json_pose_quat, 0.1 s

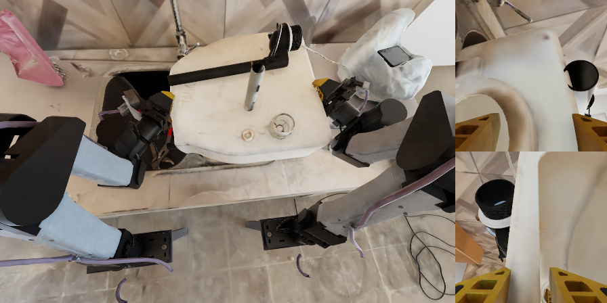R 372 -300 155, 81 58 3, 8 -5 -100, 25. L 379 101 114, 82 -57 -3, -9 -19 98, 51. Camera 53 -1 555, 34 -9 -93, -11 -99 6
{"right": {"position": [0.372, -0.300, 0.155], "rotation": [0.625, -0.631, 0.290, -0.356], "gripper": 0.025}, "left": {"position": [0.379, 0.101, 0.114], "rotation": [0.579, 0.670, 0.261, 0.385], "gripper": 0.051}}

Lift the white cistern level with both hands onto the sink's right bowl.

{"right": {"position": [0.371, -0.298, 0.130], "rotation": [0.641, -0.624, 0.332, -0.299], "gripper": 0.000}, "left": {"position": [0.384, 0.096, 0.101], "rotation": [0.582, 0.672, 0.269, 0.371], "gripper": 0.050}}
